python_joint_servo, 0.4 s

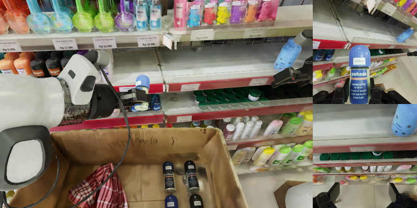R joints 1 -64 -7 -159 -1 124 -6, 354 -499 410, 49 6 -87, 5 -100 -4, 89. L joints -27 -39 -44 -150 -43 176 -27, 250 -22 456, 55 -67 -50, -37 -73 57, 38. Camera -120 -45 792, 72 -3 -69, -4 -100 0
right.servo_j([0.021, -1.112, -0.125, -2.769, -0.019, 2.160, -0.104])
right.gripper.move(0.089)
left.servo_j([-0.470, -0.677, -0.761, -2.622, -0.753, 3.071, -0.465])
left.gripper.move(0.038)

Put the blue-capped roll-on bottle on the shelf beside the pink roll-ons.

right.servo_j([0.393, -0.956, -0.170, -2.609, 0.038, 2.194, 0.138])
right.gripper.move(0.090)
left.gripper.move(0.000)
